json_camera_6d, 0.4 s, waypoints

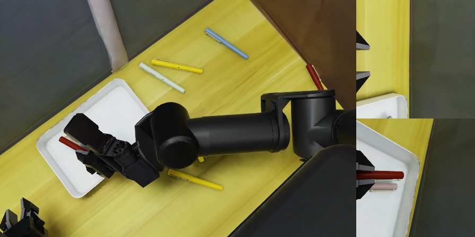R -220 77 794, -67 -3 75, 47 -79 39, 12. L -339 198 717, -44 -38 81, 78 -62 13, 31. Camera 857, 0 -22 -98
{"right": {"position": [-0.220, 0.077, 0.794], "rotation": [-0.581, -0.608, -0.541, 0.469, -0.793, 0.388], "gripper": 0.012}, "left": {"position": [-0.339, 0.198, 0.717], "rotation": [-0.451, -0.687, -0.570, 0.776, -0.617, 0.131], "gripper": 0.031}}

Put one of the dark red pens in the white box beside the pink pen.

{"right": {"position": [-0.252, 0.097, 0.825], "rotation": [-0.601, -0.575, -0.555, 0.413, -0.818, 0.400], "gripper": 0.000}, "left": {"position": [-0.339, 0.197, 0.717], "rotation": [-0.442, -0.691, -0.572, 0.783, -0.608, 0.130], "gripper": 0.030}}
